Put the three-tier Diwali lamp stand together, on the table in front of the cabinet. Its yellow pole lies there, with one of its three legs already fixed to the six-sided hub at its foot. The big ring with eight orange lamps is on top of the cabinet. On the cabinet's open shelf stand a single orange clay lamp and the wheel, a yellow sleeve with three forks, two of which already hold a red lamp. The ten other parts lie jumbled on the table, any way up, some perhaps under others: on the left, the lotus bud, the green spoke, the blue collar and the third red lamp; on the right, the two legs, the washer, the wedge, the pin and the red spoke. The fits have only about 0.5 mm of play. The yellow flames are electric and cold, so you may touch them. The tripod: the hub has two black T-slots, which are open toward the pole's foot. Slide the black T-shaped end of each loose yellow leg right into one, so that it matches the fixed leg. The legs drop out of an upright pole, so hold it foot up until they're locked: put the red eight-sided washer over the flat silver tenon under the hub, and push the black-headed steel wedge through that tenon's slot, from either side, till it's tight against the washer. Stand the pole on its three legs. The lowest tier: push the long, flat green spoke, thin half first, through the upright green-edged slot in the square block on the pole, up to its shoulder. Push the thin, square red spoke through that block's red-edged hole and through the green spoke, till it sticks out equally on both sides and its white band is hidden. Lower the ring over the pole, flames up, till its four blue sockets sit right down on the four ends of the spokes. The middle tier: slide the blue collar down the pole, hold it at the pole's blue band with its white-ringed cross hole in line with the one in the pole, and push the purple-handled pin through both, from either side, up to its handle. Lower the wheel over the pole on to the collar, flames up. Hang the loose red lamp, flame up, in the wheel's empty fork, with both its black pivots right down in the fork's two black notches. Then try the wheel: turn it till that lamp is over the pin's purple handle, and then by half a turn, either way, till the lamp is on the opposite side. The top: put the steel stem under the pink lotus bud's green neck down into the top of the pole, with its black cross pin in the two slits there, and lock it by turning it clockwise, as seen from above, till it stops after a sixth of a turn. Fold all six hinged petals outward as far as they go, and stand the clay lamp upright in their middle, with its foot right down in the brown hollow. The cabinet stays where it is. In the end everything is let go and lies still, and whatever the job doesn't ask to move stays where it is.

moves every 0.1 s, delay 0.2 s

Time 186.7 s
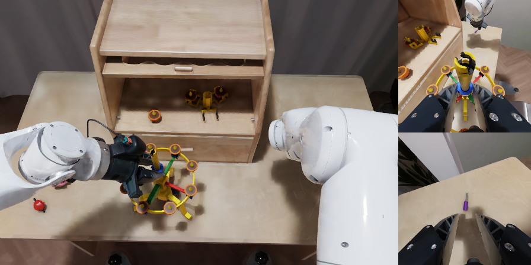C559 R599707348566574511486526404035e550590297 L478670326562575523536499407027e379598263

R506498504493504509500
R506496505496504505500
R505497504496503506500
R504499504494504509500
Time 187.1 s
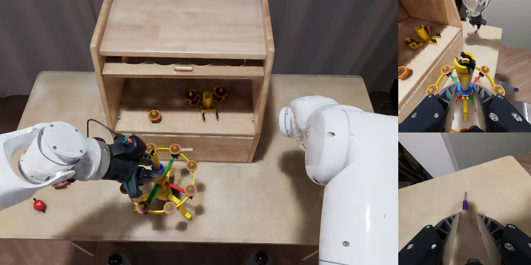C559 R600706349559581503480518404035e552592297 L478670326562575523536499407027e379598263

R507497505495504506500
R505498504497502504500
R504499502497502504500
R503499501498501502500
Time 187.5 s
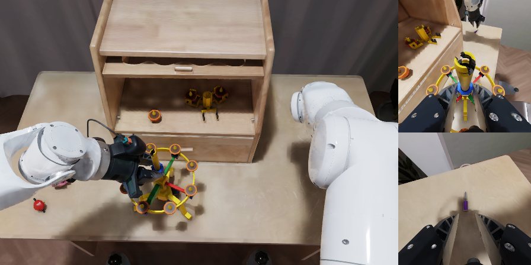C559 R601705350551586494475509404035e554596297 L478670326562575523536499407027e379598263

R502500501
hold
hold
hold
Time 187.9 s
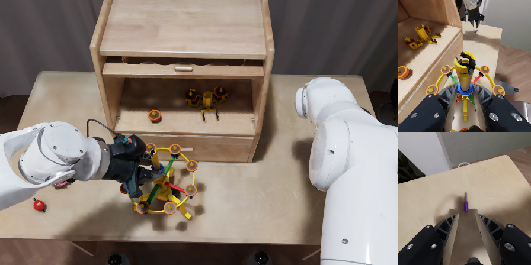C559 R602705351549587492473506404035e555598297 L478670326562575523536499407027e379598263

hold
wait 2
R502503499500500500491
R504506499499500500491
R508513498499500501495
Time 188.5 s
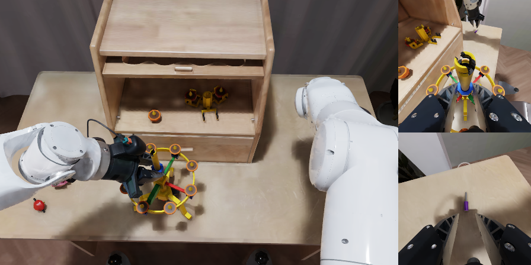C559 R602706351549587492473506404033e555599297 L478670326562575523536499407027e379598263

R510516498
R506512498
R503510499
R504510500
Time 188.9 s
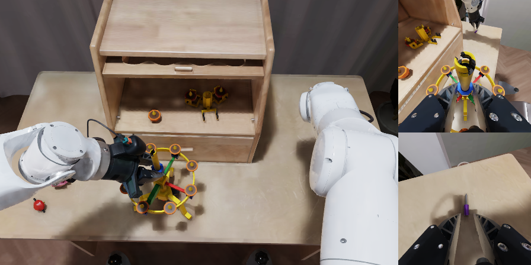C559 R605710350548587491474505404027e556604297 L478670326562575523536499407027e379598263

R505510498499500500500
R502506499
R502505500
R503506500
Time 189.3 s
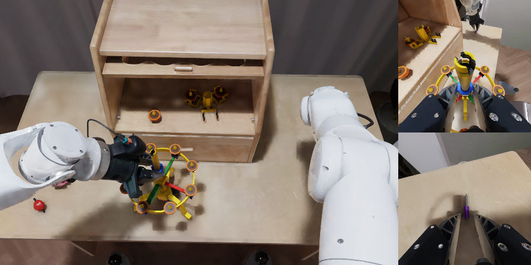C559 R607714350548587490474504404027e557609296 L478670326562575523536499407027e379598263

R503507499
R501505499
R501504499
R501504500
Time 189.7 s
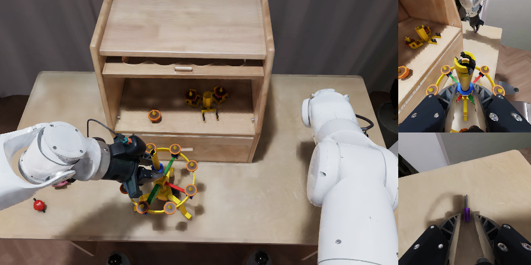C559 R608716350549587490474504404027e557611296 L478670326562575523536499407027e379598263

R501503500
hold
hold
hold
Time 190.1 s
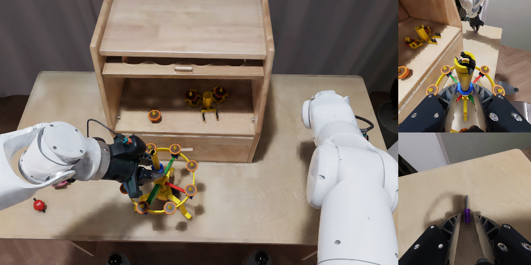C559 R609717350549587491474504404027e558613295 L478670326562575523536499407027e379598263

hold
R499500500500501501473
R499500500500501500473
R500500500500500500488
R499500500500500500488
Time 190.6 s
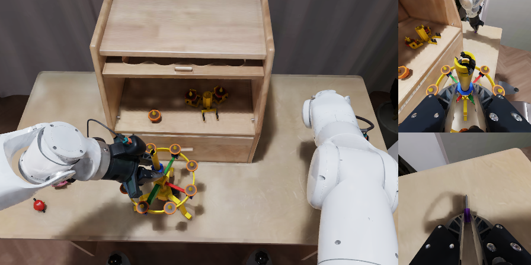C559 R609717349548587490473504404012e558613295 L478670326562575523536499407027e379598263

R499500501500500500488
hold
hold
hold
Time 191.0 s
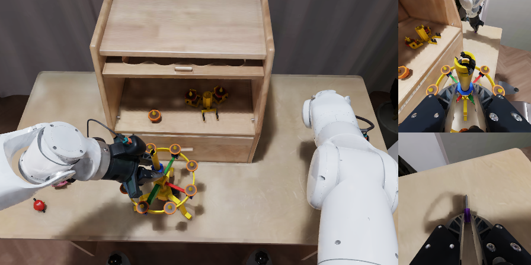C559 R609717350548587490473504404012e558613295 L478670326562575523536499407027e379598263

hold
R500495500
R500491500
R497482499502501500490
R493477496503503501490
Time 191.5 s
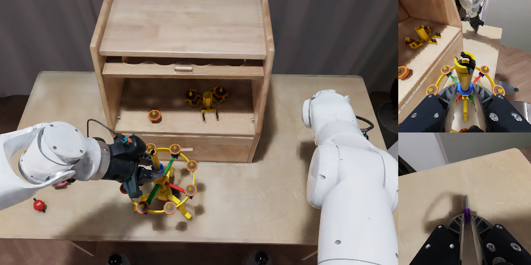C559 R608716349548587490473503404012e558611296 L478670326562575523536499407027e379598263

R482480490504507503490
R474487485506509504490
R474491485506508504490
R474491485506509503490
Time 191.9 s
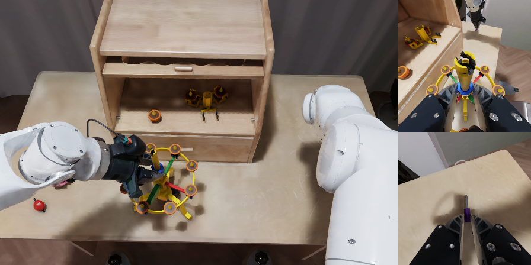C559 R603709347545589491466508406012e558597296 L478670326562575523536499407027e379598263

R471490485507511503490
R471491486506509503490
R472490486507510503490
R470488485508512502490
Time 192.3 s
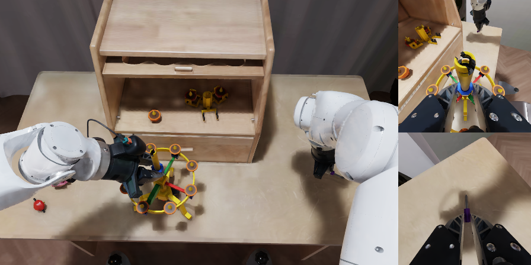C559 R592706341540591494452515413012e560584293 L478670326562575523536499407027e379598263

R474489487506509502490
R474488489506510502490
R473485487507513501490
R476487490505509500490e492482494
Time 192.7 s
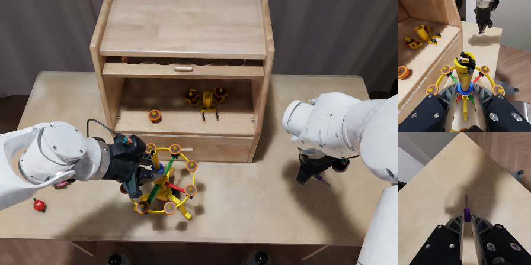C559 R581702335537593497438522424012e563575289 L478670326562575523536499407027e379598263

R476485490505511500490e484479496
R476479488507515498490
R473476488506516498490
R471476489505517499490
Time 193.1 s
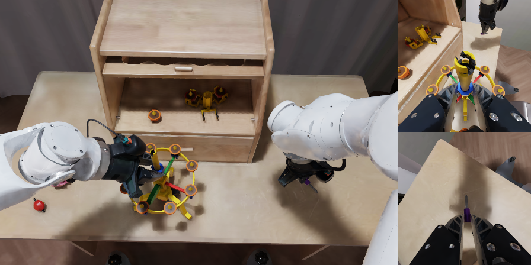C559 R570696330536593498425528441012e560568287 L478670326562575523536499407027e379598263

R474476491504517498490
R476477492503517498490e465480493
R477478494502517499490e465483493
R481478495502518498490
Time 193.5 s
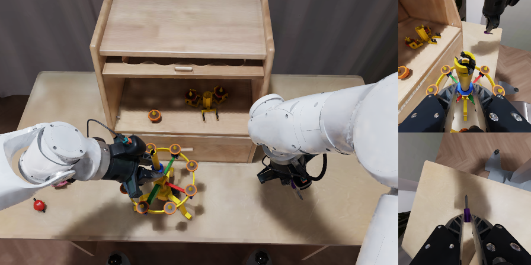C559 R558686324536593493412532465012e551560284 L478670326562575523536499407027e379598263

R481479496501518499490
R480480497500518500490
R480482498499518501490
R480484499499518501490
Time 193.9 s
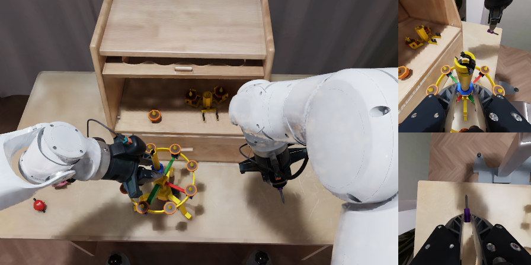C559 R547678320533593483406532492012e538554281 L478670326562575523536499407027e379598263

R480486501499518502490e494500499
R480488502499518502490e503501501
R476491502498518505490
R476492502498517505490
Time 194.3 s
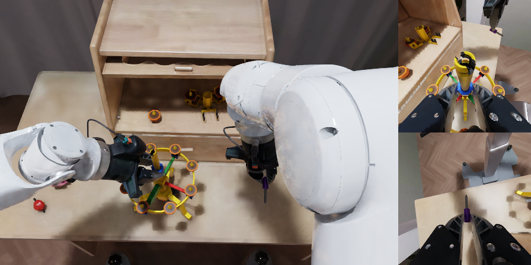C559 R538672318524593473406529518012e531553280 L478670326562575523536499407027e379598263

R479494504499517504490
R479495505499517505490e519504506
R478496506498518506490e527506507
R472497506499518508490
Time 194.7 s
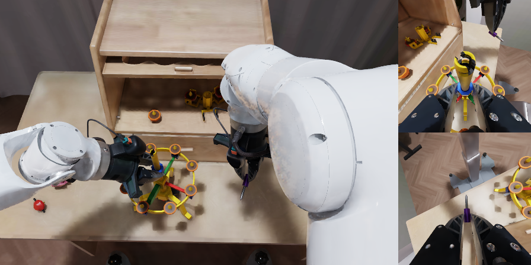C559 R527669319508594466412523542012e531555281 L478670326562575523536499407027e379598263

R474498508499517507490
R476498509499517507490
R477500511500517507490
R477500511500517508490e515505503
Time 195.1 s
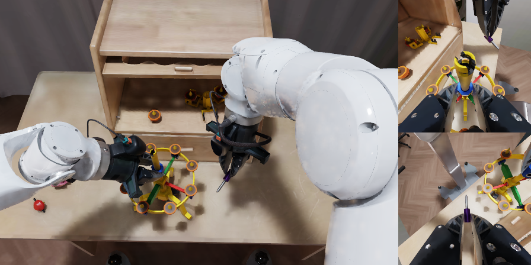C559 R515668322488593464425515564012e538557283 L478670326562575523536499407027e379598263

R477500513501517508490e517505503
R476500514501517509490
R478500513501516508490
R484501511501514506490
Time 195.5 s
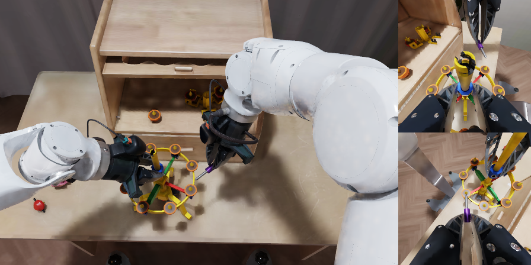C559 R505668327469590471443507582012e543558284 L478670326562575523536499407027e379598263

R487500509501510505490
R489500506500507503490
R490500503500505502490
R491500502501504502490
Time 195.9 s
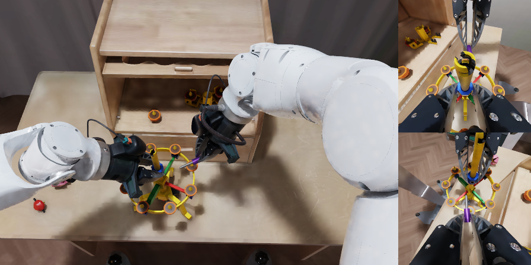C559 R498668331457588479458501591012e545559285 L478670326562575523536499407027e379598263

R493501501500503502490
R494500501500502501490
R494500500
R493500498
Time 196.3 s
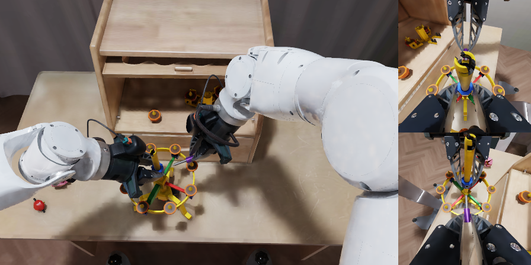C559 R495668332453586482463500593012e545559285 L478670326562575523536499407027e379598263

R494499499
R497499500e504500500
R500499500e505500500
hold
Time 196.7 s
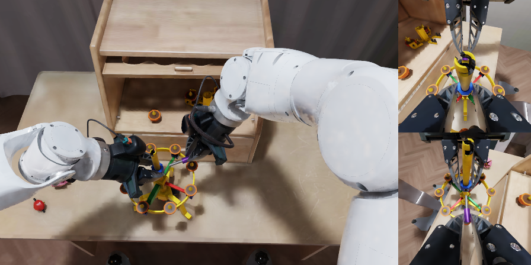C559 R493668332453586482464500593012e544559285 L478670326562575523536499407027e379598263

hold
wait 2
R498500499
R496500498501500500490
R495500498
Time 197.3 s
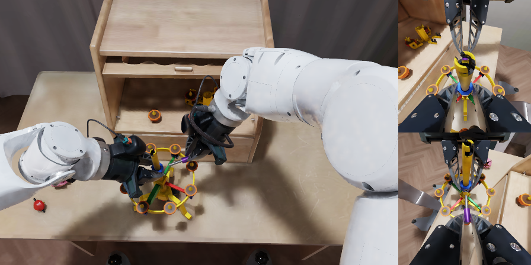C559 R492668332453586482464500593012e545559285 L478670326562575523536499407027e379598263

R495500497
R497500498
hold
hold
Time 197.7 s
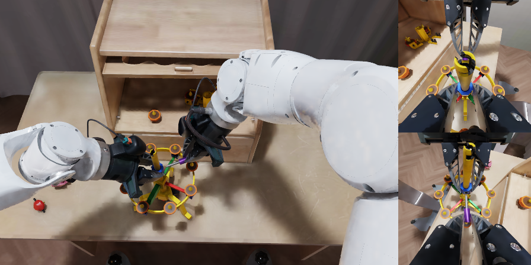C559 R491668331453586483464499593012e544559284 L478670326562575523536499407027e379598263

hold
R501500501502500495490
R502500502504501492490
R502499501505500491490
R502500500504500491490
R499500499502500495490
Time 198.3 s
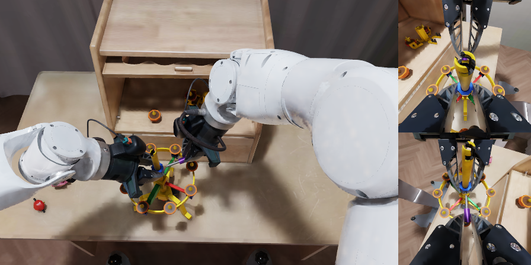C559 R491668332459590487465498594012e541556283 L478670326562575523536499407027e379598263

R497499498
hold
hold
hold
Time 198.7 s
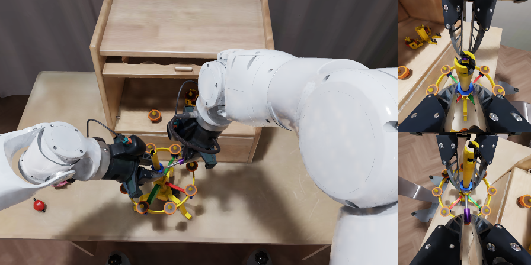C559 R491668331465593489465498593012e538554281 L478670326562575523536499407027e379598263

hold
R499500500
R497501499
R496501499
R496501498
R495501498
R493501497
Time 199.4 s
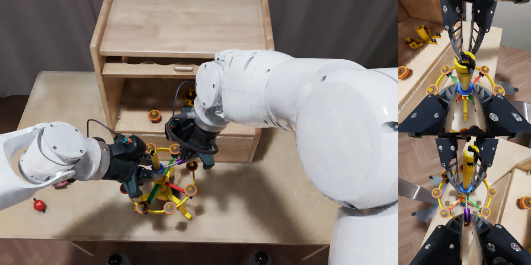C559 R490668331465593489465497594012e537554281 L478670326562575523536499407027e379598263

R493500497
R491500496
R488500495
R488499494
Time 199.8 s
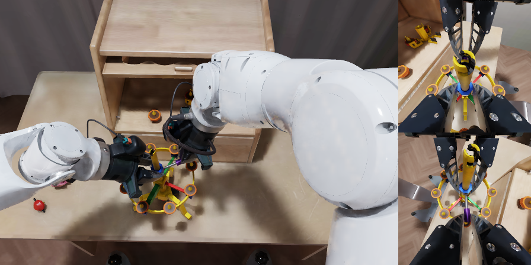C559 R489669331466594490465498594012e536554281 L477670326561576523536499407027e379598263

R500500500500500500490 L502498500
L503498500
L503498500
L502498500
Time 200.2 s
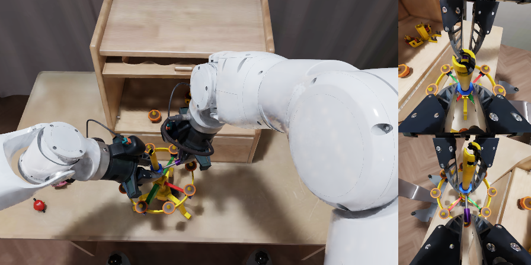C559 R489669331467594491466497594012e536554281 L477670326561576523536499407027e379598263

R498500499 L502499500
R498500499
R501500500
R503501501499499502490
R503501501
R505501502499500501490
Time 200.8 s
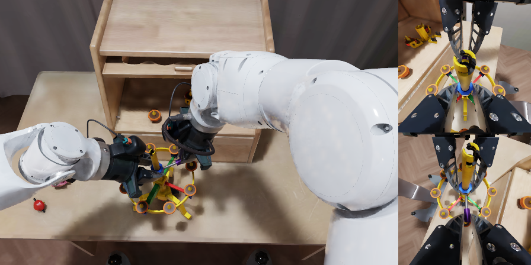C559 R489669331466594490465497594012e536554281 L477670326561576523536499407027e379599263

R507501502499500502490
R507502502
R505502502
R503501501
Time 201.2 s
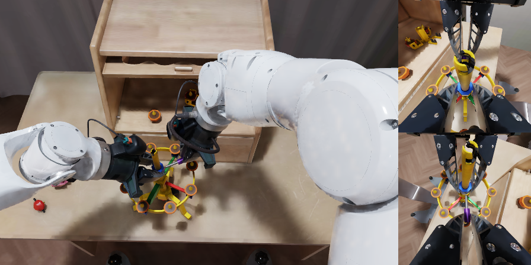C559 R490669332463592489465497594012e538555282 L478670326562575523536499407027e379598263

R503500500
R503500500
R503500500
hold
hold
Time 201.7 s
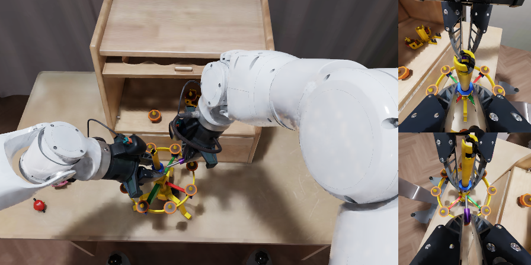C559 R491669332463592489465498594012e539556282 L478670326562575523536499407027e379598263

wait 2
R500498499
R500497498
R498497498
R496499498
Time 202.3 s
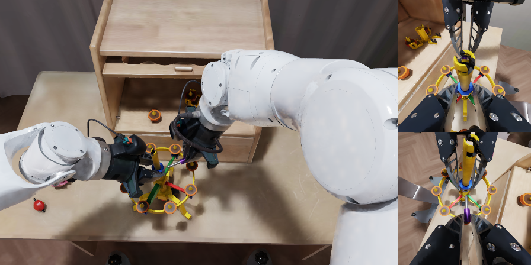C559 R492669332464592489465498594012e539555282 L478670326562575523536499407027e379598263

R496500499
R497500499
R498500500
hold
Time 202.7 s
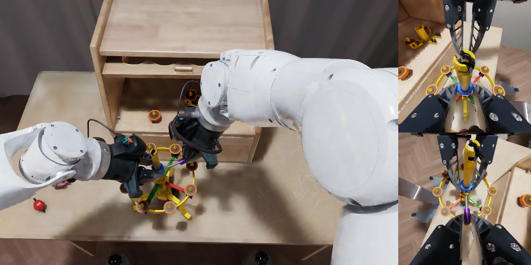C559 R491668331464592489465498594012e539555281 L478670326562575523536499407027e379598263

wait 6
R498500500499499499490
R497500499
R496501498
R496501498
R494501497
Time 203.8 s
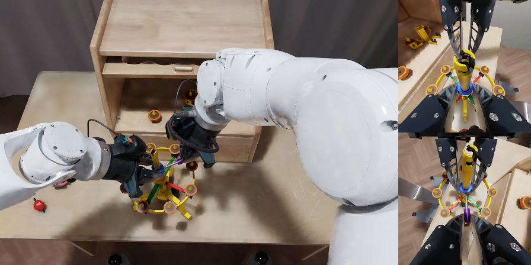C559 R490668331464593488464498593012e538555282 L478670326562575523536499407027e379598263

R492501496
R493500496
R490499495 L501498501
R488499494 L501498501
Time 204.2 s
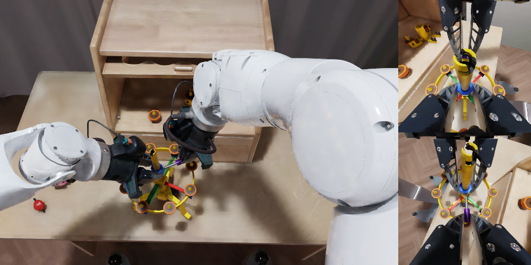C559 R489669331466593488465499594012e537555282 L477670326561576523536499407027e379599263

R487499494 L501497501
R500500500500500500490 L502497501
R500500500 L503497501
L503497501
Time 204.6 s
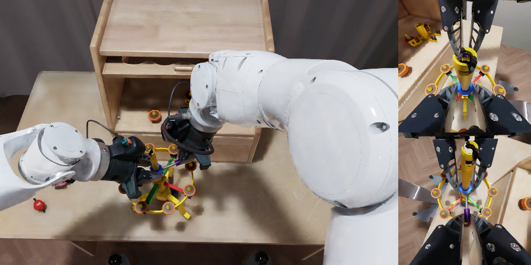C559 R489669331467594489465499594012e536555282 L477671325561576523536499407027e379599263

L502497501
R498500499 L502497501
R501500500 L502497501
R504500501500499502490 L502497501
R504500502 L502497501
R506501502499500502490 L501498501
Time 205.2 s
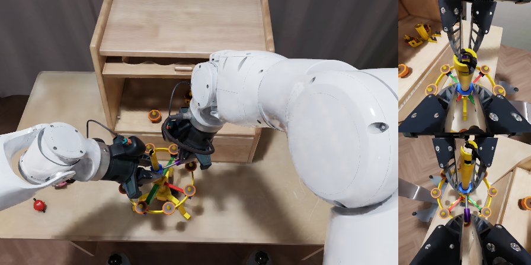C559 R489669331466593489465498594012e536555282 L477671326561576523536499407027e379599263

R508502503
R508502503500500501490
R505501501
R504501500
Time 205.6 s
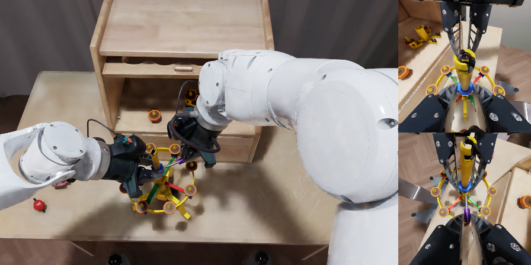C559 R490669332463592488464498593012e538556282 L478670326562575523536499407027e379598263

R503501500
R503500501
R503500501
R502500501
hold
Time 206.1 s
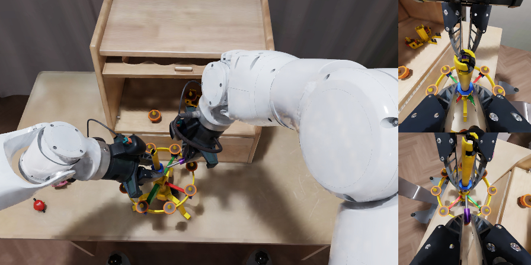C559 R491669332463592488464498593012e539556283 L478670326562575523536499407027e379598263

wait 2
R501497498
R501495497500500499490
R498496497
R495498497
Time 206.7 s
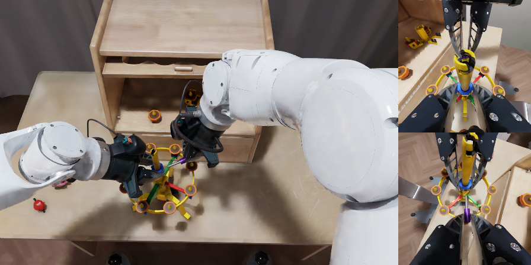C559 R492669332463592488464498593012e539556282 L478670326562575523536499407027e379598263

R495500497
R497500498
R498500499
hold
